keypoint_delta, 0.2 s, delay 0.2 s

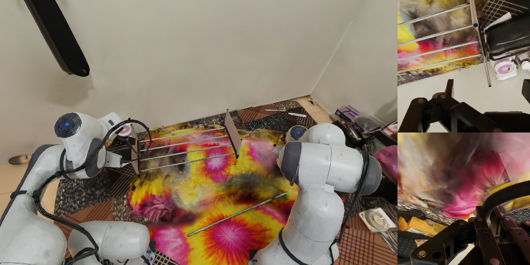R 543 934 658, 35 85 39, -74 0 67, 14. L -322 674 494, 3 88 48, -100 -1 7, 88. Camera 1064, 0 77 63, 100 0 0

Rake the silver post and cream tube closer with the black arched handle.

R583515594488497519507497499
